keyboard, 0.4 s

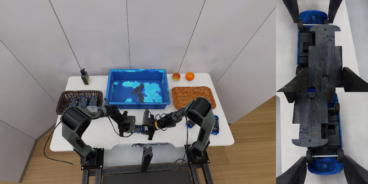R 38 977 350, -65 76 7, 13 1 99, 49. L -56 949 345, 40 91 -11, -12 -6 -99, 44. Camera 1018, 0 84 55, 100 0 0

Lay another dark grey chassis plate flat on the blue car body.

R> x10 L> f1 w1 x10
